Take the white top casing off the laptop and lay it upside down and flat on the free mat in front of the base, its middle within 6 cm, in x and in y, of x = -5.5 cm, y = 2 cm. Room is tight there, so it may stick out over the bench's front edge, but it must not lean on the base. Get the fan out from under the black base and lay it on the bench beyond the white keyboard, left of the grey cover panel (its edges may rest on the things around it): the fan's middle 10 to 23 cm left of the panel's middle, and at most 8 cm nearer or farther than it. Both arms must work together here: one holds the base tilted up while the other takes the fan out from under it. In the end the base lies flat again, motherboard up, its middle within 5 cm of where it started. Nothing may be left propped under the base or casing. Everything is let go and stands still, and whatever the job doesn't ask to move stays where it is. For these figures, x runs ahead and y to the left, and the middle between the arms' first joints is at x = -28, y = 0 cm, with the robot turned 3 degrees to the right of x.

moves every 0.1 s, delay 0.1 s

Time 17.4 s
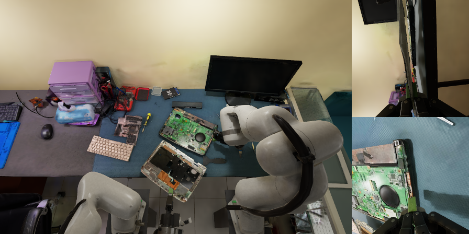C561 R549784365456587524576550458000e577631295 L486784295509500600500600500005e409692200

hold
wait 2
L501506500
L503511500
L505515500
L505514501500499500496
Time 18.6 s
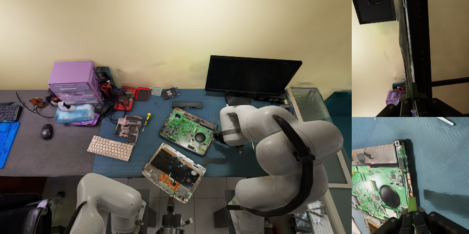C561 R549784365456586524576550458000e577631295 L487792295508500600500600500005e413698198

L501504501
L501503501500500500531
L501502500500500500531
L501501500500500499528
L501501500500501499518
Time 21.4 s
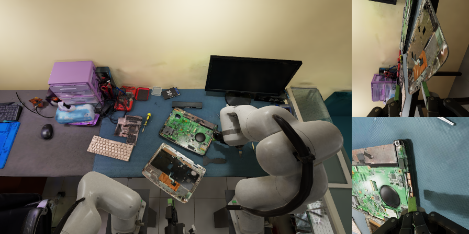C561 R549784365456586524576550458000e577631295 L486778282488518598531594486048e411682203

L503479523486484479530
L506487530487484479520
L506487531486484479511
L506488531486484479500
L505488531486484479500
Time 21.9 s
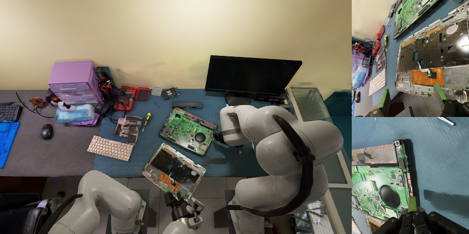C561 R549784365456586524576550458000e577631295 L490770296474549583570569481078e413670208

L505488531486484480500
L506488530486484480500
L507489530486484479500
L507489531486484479500
L507489530486484479500
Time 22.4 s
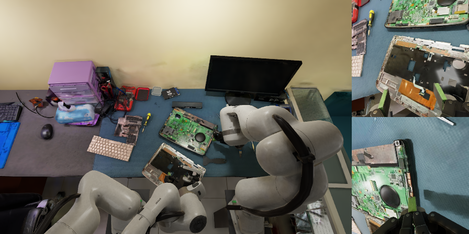C561 R549784365456586524576550458000e577631295 L493764312478577560594532493078e419661213

L506489530485484480500
L507489531485484480500
L507489531485484479500e525478518
L500496539486483482500e536473527
L492503546486482485500
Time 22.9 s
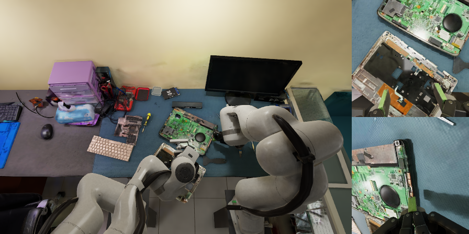C561 R549784365456586524576550458000e577631295 L496758328497594535598496520078e431649225

L483512555487483490500
L481516557487485492500
L478518556488485494500
L478517556489485495500
L477518556489485495500
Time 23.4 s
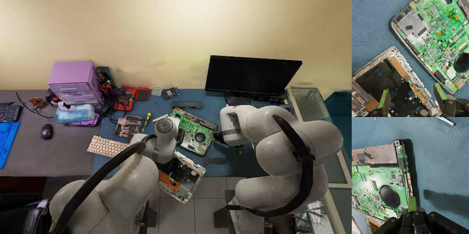C561 R549784365456586524576550458000e577631295 L484765356505599514586489551078e445634259

L478519556489485495500
L478519556488485494500
L478518557488485495500
L478520556488485495500
L480523555488485495500
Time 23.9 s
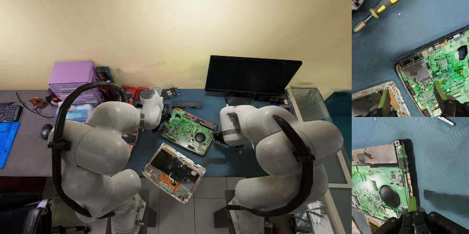C561 R549784365456586524576550458000e577631295 L472775385514599496567493574078e433634302

L488526539490488495500
L495527526492490497500
L501520513495493499500
L499515511496495499500
L497507506498497500500
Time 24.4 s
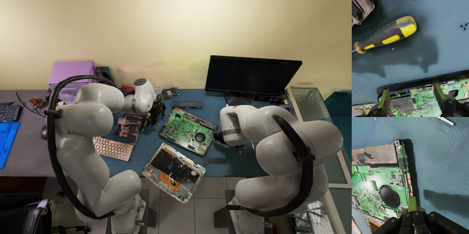C561 R549784365456586524576550458000e577631295 L469786398522597487553499585078e418645325

L498503502
hold
hold
L497501499
hold
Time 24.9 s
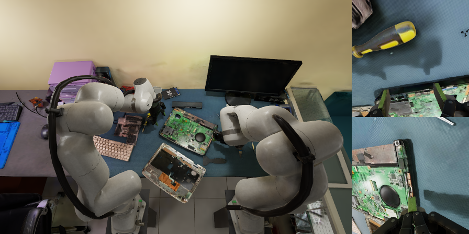C561 R549784365456586524576550458000e577631295 L468787398522597487552500585078e417646326

hold
hold
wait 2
R500503501 L500503500
R500506501 L501506500
R500509501 L501509500
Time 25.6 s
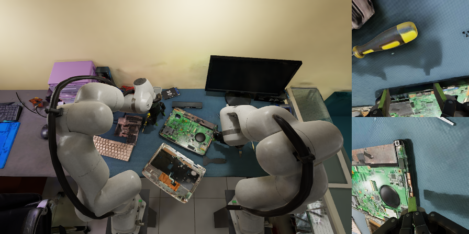C561 R549785365455586524576550458000e578631296 L468788398522597486552500585078e417647327

R501508501 L501507501
R501507502 L501506501
R501506502 L501506501
R501508501501500499500 L501508501
R501508501 L501507501
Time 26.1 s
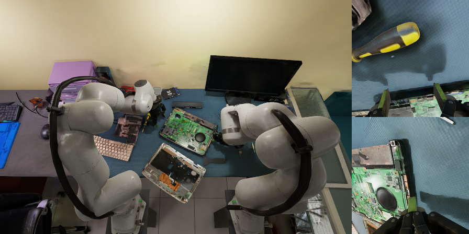C561 R549788365456586524576550459000e578633300 L469791398522597486552500585078e417648329

R500508501 L500507501
R500508502 L501507501
R500508501 L501508501
R501505501 L500507502
R500502501 L500506502
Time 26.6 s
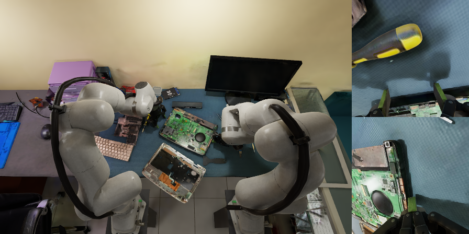C561 R549791365456586524576551459000e579634304 L469794398522597486552500585078e416650331

L500505502
L501506501
L500506501
L500507501
R500500500 L500500500
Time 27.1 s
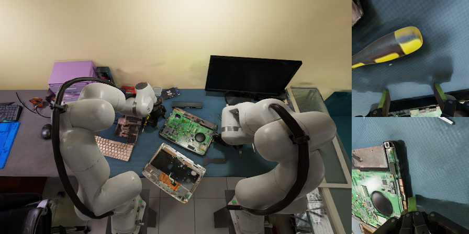C561 R549791365456586524576550459000e579634305 L469795398522597487552500585078e416651332

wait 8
R499500501 L502499499
R497501502 L505499498
R496501503 L506499497
R495501503 L505500498
R493500503 L504500498
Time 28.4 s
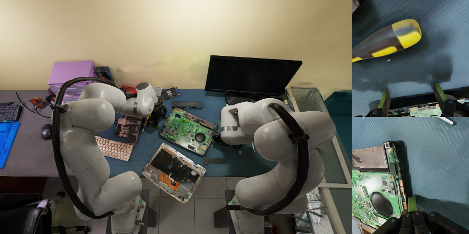C561 R549791366457587524576549459000e579634305 L471795397522597486552500585078e417650332

R492499504 L503500498
R491499505 L504500498
R490499505 L504499498
R490499505 L505499497
R489498506 L507500496
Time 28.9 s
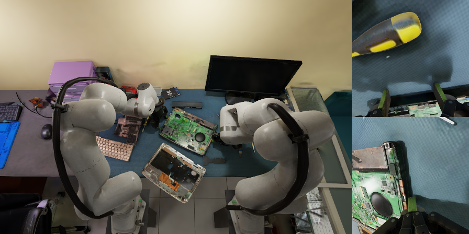C561 R549791366458587524577549458000e579635306 L471795397522597487552500585078e417650331

R489498506 L507500496
R489498506 L507500496
R489498506 L507500496
R489498506 L507500496
R489498506 L507500496
R489498506 L507500496
R489498506 L507500496
R489498506 L507500496
R490498505 L509499495
R491498504 L510499495
R491498504 L510497495500501498500
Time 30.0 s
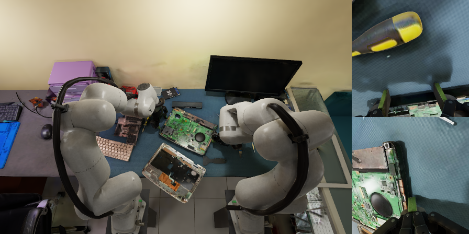C561 R549791366458588524577548458000e579635306 L471795396521597487551500586078e417650331

R491498504 L511497495501501497500
R491498504 L511496495501501496500
R491498504 L511495495502501496500
R491498504 L511495495501502494500
R491498504 L511495495501502491500
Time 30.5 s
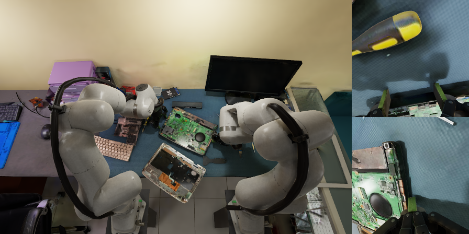C561 R549791366458588524577548458000e579635306 L472793397525596490552496585078e415650330

R491498504 L511496495501502490500
R491498504 L511497495501502490500
R491498504 L511497495502502490500
R491498504 L512496495502503490500
R491498504 L512496495503503490500
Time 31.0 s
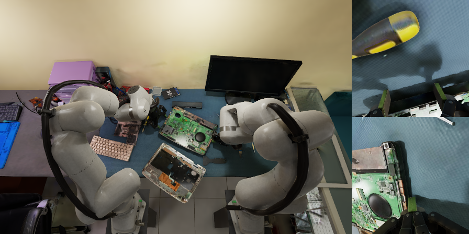C561 R549791366458588524577548458000e579635306 L472792397539592493552484584078e406651329

R491498504 L512496495502503490500
R491498504 L512495495503501490500
R491497504 L513496494503500490500
R491497504 L513495494503499490500
R491497504 L513495494503499490500
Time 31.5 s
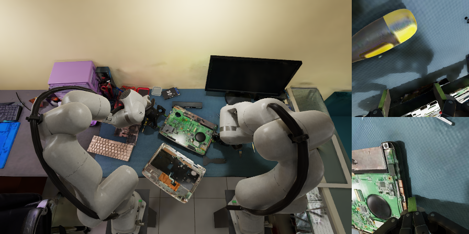C561 R549791366458588524577548458000e579635306 L474790397552585498548472583078e395656327

R491497504 L513495494502498491500
R491497504 L513495494502497491500
R491497504 L513495494502498491500
R491497504 L514495494502498491500
R492497504 L513494493500498493500
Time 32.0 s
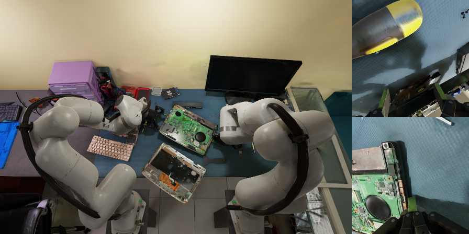C561 R549791366458588524577548458000e579635306 L476788397564577506538462584078e385661325

R492497504 L512492492498498494500
R492498504 L512491492498498495500
R492498504 L512493492498498495500
R494498502 L510489492494500496500
R496498501 L508485492490501497500
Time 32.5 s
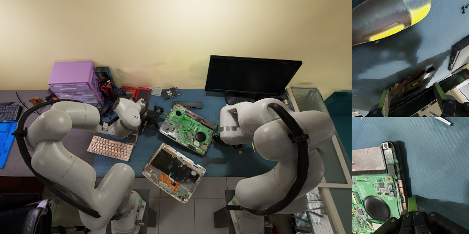C561 R549792366458588524577548458000e579635306 L477785396569572508530462588078e380664323

R497498501 L506485493490503498500
R497498501 L505489494494501498500
R498498501 L504492496497500497500
R499498500 L504492497498500497500
R499499500 L503491498
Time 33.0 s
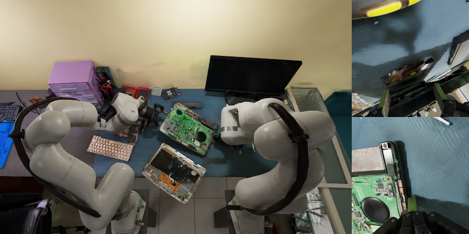C561 R550792365457587524576549458000e579635306 L478779395571570499531469590078e380661321

R500499500 L503492499499500498500
R501499499 L502491499498499498500
L501493499
L500496499
hold
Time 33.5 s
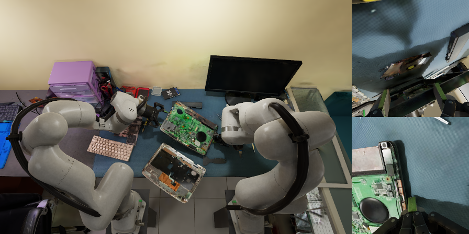C561 R550792365456587524576550458000e579634306 L478776395573569499530470591078e379661319

hold
hold
hold
hold
hold
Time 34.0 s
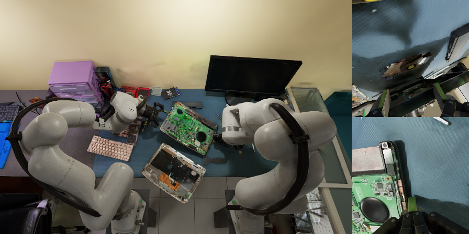C561 R550791365456587524576550459000e579634303 L478776394573569498530471591078e379661318

hold
hold
R508478498498501498540 L502487498498500498500
R515457496497501496540 L503474496495500497500
R514440501495500491540 L507465494494499496500
R507440504492499487540 L508467494495499497500
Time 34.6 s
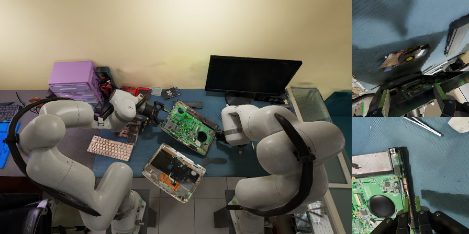C561 R554778365460589523578546457022e577631289 L480767393575566495528474592078e379658315

R506443513489500483532e481501433 L512468493496498496500
R510436517488501481522e476506441 L514469492496498496500
R513429516488501478513e471509445 L515469491497497496500
R514427515487502476500e472510462 L516470491497497496500
R505434517488502477500e479506489 L517472490500498496500
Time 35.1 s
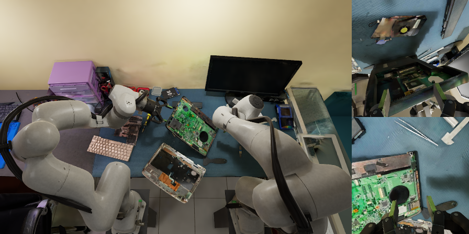C561 R556750372485599508587517453054e569630265 L488751388580559494523479595078e379654308

R493445519489501482500 L517474491502498496500
R475460521491500485500 L520474490502500496500
R470461523491500484500 L522475489503501497500
R462459523491500484500 L523476488503503498500
R464459523490501484500 L523478487503503498500
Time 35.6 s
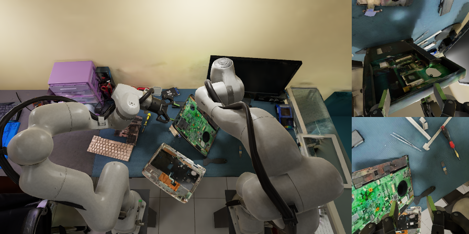C561 R545726381516598492587482453054e568632277 L499738383583555495524473593078e379652304

R465463525491501484500 L524479487502504497500
R463466526492501485500 L526480487502503497500
R465486524495501491500 L524484489502503498500
R467504521498501496500 L521488490502502499500
R476509515 L514492494501502499500
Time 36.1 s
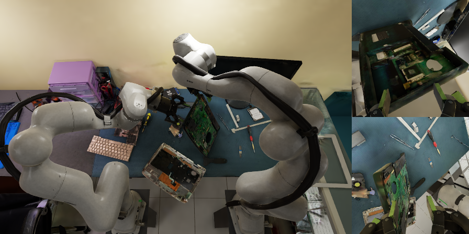C561 R528717391534592480581460456054e580637312 L512729376585553490530469590078e380651305

R484504510501500498500 L509494497
R493499506 L503497500
R496502504 L501498502
R499501502 L500499503
L500499503
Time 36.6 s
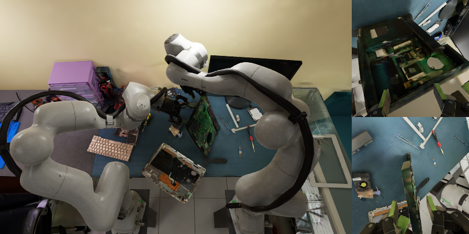C561 R524718393536591480580459456054e579642320 L514727374585552490531469590078e381651306

L500499503
L500499503
L500499502
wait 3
R503507499
R505513497
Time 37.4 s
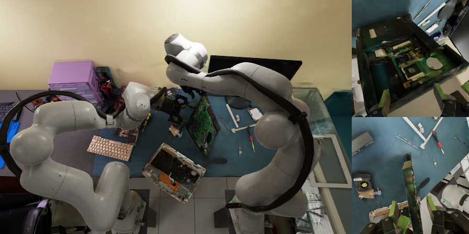C561 R524718393536591480580459456054e579642319 L514727375585552490530468590078e380651306

R507518496
R507517495
R506514496
R505512497
R502507498
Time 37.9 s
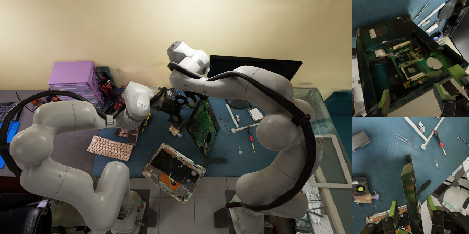C561 R527726392536591481580459456054e580641318 L514727375585552490530468590078e380651306

R501504498
R501501499500500501460
R501500499500500501460
R501499500500500500460
R500499499499500500460
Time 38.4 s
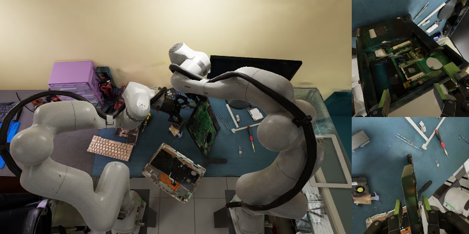C561 R528727392535592481580460456030e580640317 L514727375585552490530468590078e380651306

R500500499499500500470
R500500500500500500478
R500500500500500500478
R500500500500500500478
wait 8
L493506502503504502510
L486511503506508504510
L477518507508511506507
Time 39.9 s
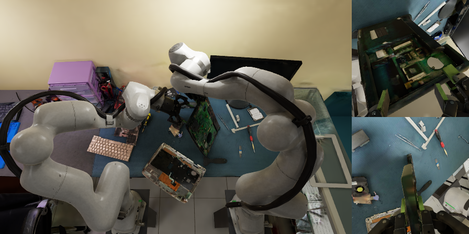C561 R528727391535591481580460456022e580640317 L512729375583554488536465587088e381651306

L475519507510513507500
L474525510513517509500
L474529513516520511500
L480530515516522512500
L486529514516522512500
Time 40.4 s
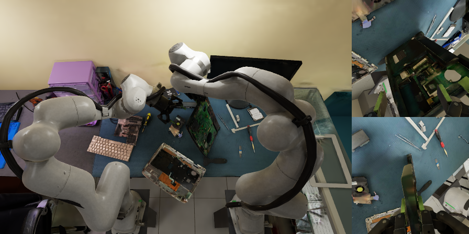C561 R528727391535591481580460456022e580640317 L499742379567571479566455560088e387648308

L487528515516522511500
L486528516517521511500
L485528515517521511500
L486528515517521512500
L486528516517521512500
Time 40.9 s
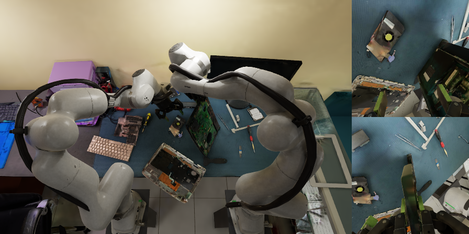C561 R528727391535591481580460456022e580640317 L493756386542589481591460514088e399644315

L485528517517522511500
L488529515517522511500
L491530514517521511500
L502534511517521512500
L511538508518521511500
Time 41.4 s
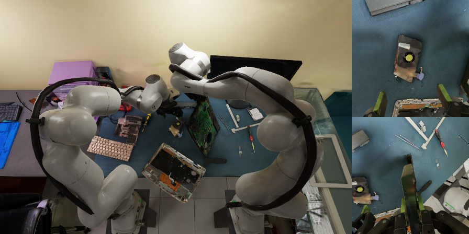C561 R528727391535591481580460456022e580640317 L488771392518598497593483467088e411643319

L515533505514516508500
L511524504510511506500
L504514507507507504500
L506510505505505503500
L503505502502502501500
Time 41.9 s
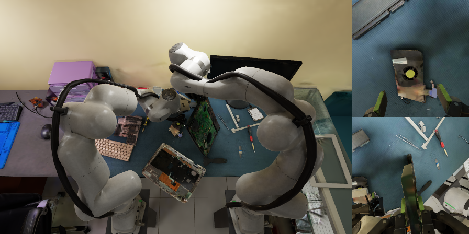C561 R528727391535591481580460456022e580640317 L495783393508599511584499447088e422644325

L500500504
L498499504
hold
hold
hold
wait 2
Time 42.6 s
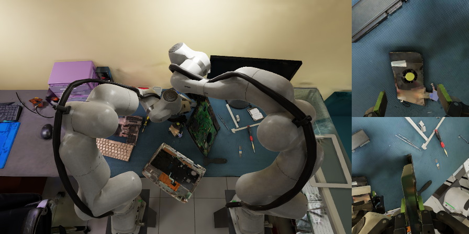C561 R528727391535591481580460456022e580640317 L495783393508599511585500447088e423646327

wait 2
L499507501501501500500
L499515502501503500500
L501522503
L502523504500502500500
L501517503
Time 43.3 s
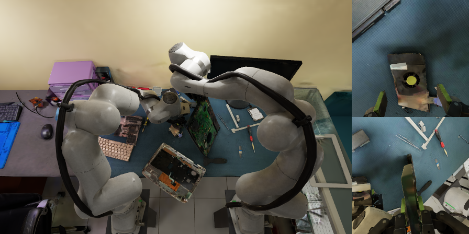C561 R528727391535591481580460456022e580640317 L494790394508599511583500443088e424648330

L501512501
L500507501
L501506501
L501503501500500499460
L501501500500500499460
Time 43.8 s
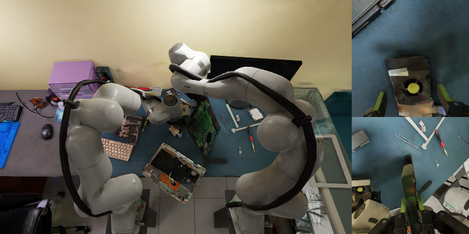C561 R528727391535591481580460456022e580640317 L494794394508599511582500443085e425651333

L500500500500500500460
L501500500500500500460
L501500499500500500460
L501501500500500500460
L501501500500500500460
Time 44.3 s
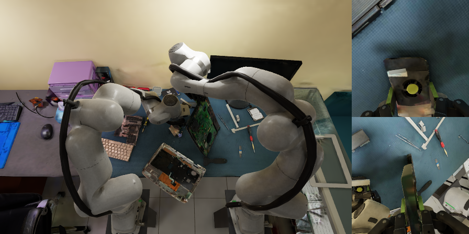C561 R528727391535591481580460456022e580640317 L494794395508599511582500443060e425651333

L501501500500500500460
L501500500
hold
L500500500
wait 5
L500492500
L500484500
L484470499500498500490
L468462498500496501490
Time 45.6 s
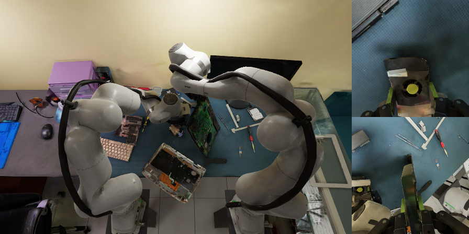C561 R528727391535591481580460456022e580640317 L494789395508599512583500444060e423648329

L451466497500492500490
L448476497500490500490
L447486497500489500490
L446490497500489500490
L446495497500489500490
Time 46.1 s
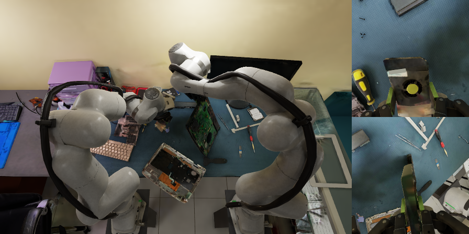C561 R528727391535591481580460456022e580640317 L467777395505599513592500460060e419637313

L445498497500489500490
L445500499500489500490
L444500499500489500490
L444500498500489500490
L444500498501489500490
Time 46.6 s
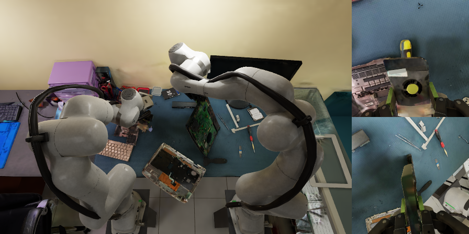C561 R528727391535591481580460456022e580640317 L438777394503599513598500480060e418634304

L445500499501489500490
L445500499500489501490
L444500499500489501490
L444500499500489501490
L444501499500489500490
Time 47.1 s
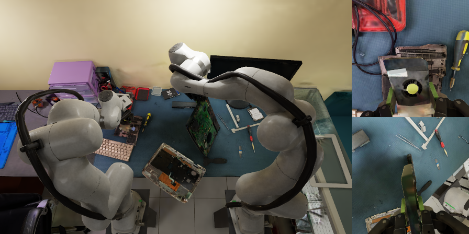C561 R528727391535591481580460456022e580640317 L409777393500599514600500501060e413634302

L444501500500489500490
L446507500500491500490
L448512500500493500490
L453524500500496500490
L455531502
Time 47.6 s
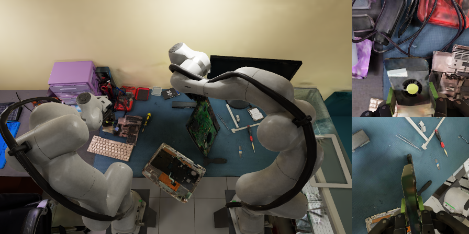C561 R528727391535591481580460456022e580640317 L382783392498599514599499516060e402638303

L475527501
L492517502
L501506501
L499505501
L497505501
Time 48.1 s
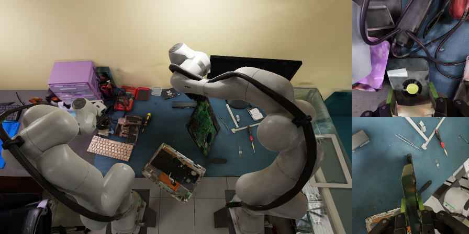C561 R528727391535591481580460456022e580640317 L376792392498599514599500515060e393644308

L498504501
L499500501500500501519
L499499500500500501519
L499498500500499500519
L498498500500499500511
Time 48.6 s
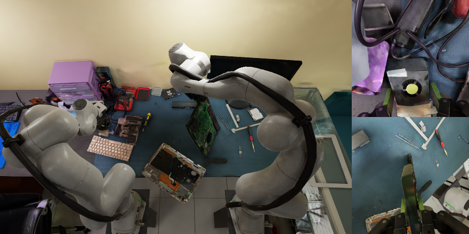C561 R528727391535591481580460456022e580640317 L376794392498599514599500515076e392645309

L499498500
hold
hold
hold
hold
hold
